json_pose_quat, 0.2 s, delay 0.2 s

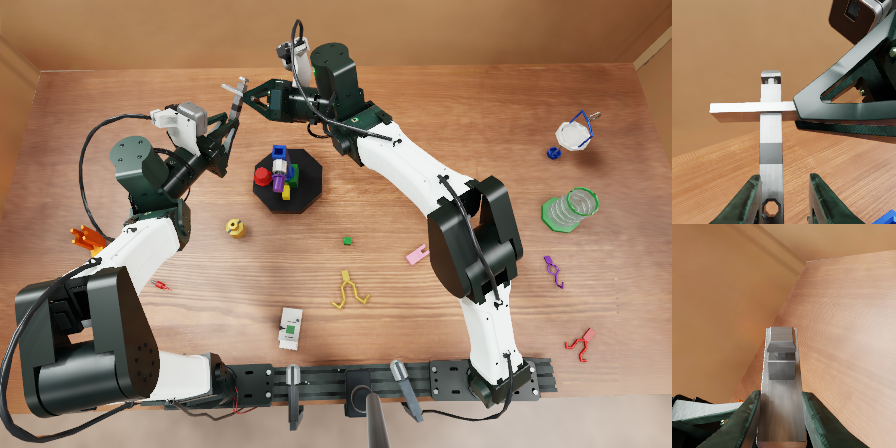R 493 171 229, 31 92 -23, 49 -36 -79, 20. L 452 218 216, 84 -53 -12, -53 -85 6, 24. Camera 61 25 785, 32 0 -95, -2 -100 -1
{"right": {"position": [0.493, 0.171, 0.229], "rotation": [0.553, -0.774, -0.115, -0.285], "gripper": 0.020}, "left": {"position": [0.452, 0.218, 0.216], "rotation": [0.204, 0.725, -0.188, 0.631], "gripper": 0.024}}

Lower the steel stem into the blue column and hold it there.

{"right": {"position": [0.492, 0.170, 0.234], "rotation": [0.557, -0.770, -0.119, -0.288], "gripper": 0.007}, "left": {"position": [0.436, 0.231, 0.212], "rotation": [0.198, 0.731, -0.183, 0.627], "gripper": 0.023}}
